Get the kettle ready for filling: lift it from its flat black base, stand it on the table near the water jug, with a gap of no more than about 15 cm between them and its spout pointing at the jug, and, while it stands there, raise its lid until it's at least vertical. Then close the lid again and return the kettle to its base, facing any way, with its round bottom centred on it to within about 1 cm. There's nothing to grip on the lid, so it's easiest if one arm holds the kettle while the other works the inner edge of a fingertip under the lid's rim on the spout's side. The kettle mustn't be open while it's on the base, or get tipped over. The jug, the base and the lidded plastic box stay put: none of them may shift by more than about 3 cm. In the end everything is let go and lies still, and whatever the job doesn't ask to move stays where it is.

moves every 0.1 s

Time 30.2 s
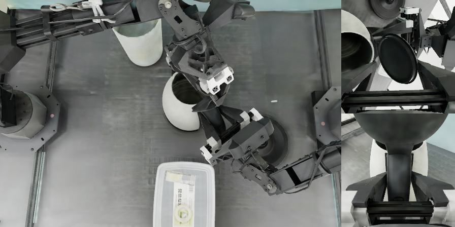C576 R513656289445528579581498558030 L511632294534583456547444432064

R498500502 L473495534505499503500
R498500502 L474500533505499503500
R498500502 L474504531505500503500
R498500502 L475509528505500503500
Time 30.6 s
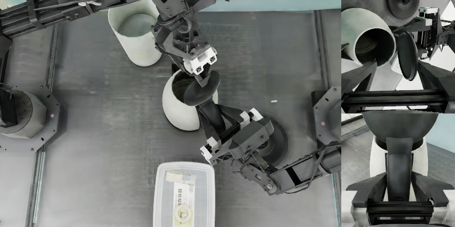C576 R513656289445528579581498558030 L504633304532586461549450429064

R498500502 L476513527504499504500
R498500502 L478517524504499504500
R498500502 L479520522505499504500
R498500502 L482524519505500503500
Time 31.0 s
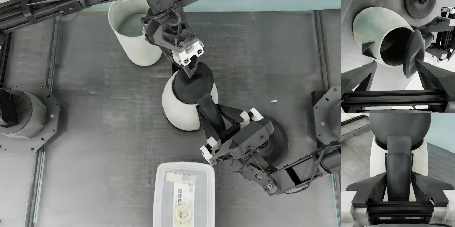C576 R513656289445528579581498558030 L499639311528589465551455427064

R498500502 L484526516505500503500
R498500502 L483511517502499502500
R498500502 L482495519500499500500
R498500502 L482473519499499499500
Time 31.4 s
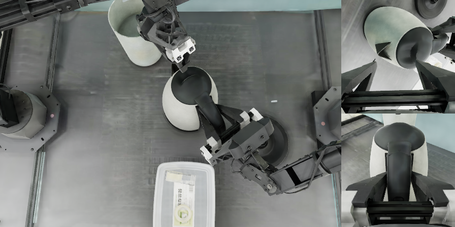C576 R513656289445528579581498558030 L495644316527591467552458426064

R498500502 L483461518498499499500
R498500502 L485451516498500498500
R498500502 L486448515498500497500
R498500502 L488456513498499497500
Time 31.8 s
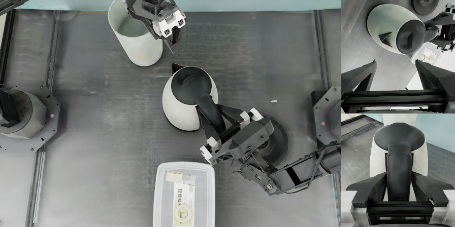C576 R513656289445528579581498558030 L491629322528589464551455427064

R498500502 L490465510499499497500
R498500502 L493479506
R498500502 L495488503
R498500502 L496493502
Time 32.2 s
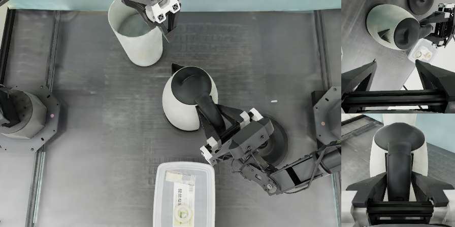C576 R513656289445528579581498558030 L489623323529588463550453427064

R498500502 L496494502
R498500502 L496495502
R498500502 L496495502
R498500502 L496496502
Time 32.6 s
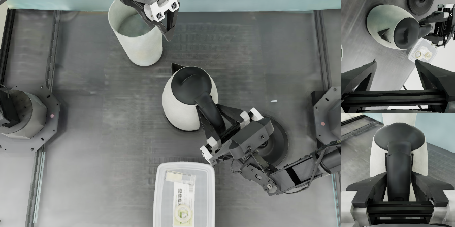C576 R513656289445528579581498558030 L489622323529588463550453427064

R498500502 L498498502
R498500502 L499499501
R498500502
R498500502
R498500502
R499494502
R500489502
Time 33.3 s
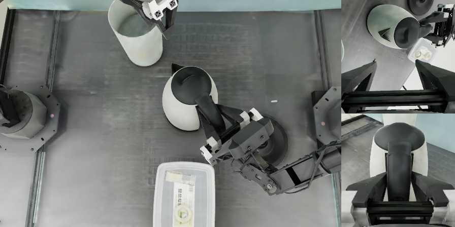C576 R513656289445528579581498558030 L488622324530588464551453428064

R504481499
R508474496
R516466491501498501490
R522459485502496503490
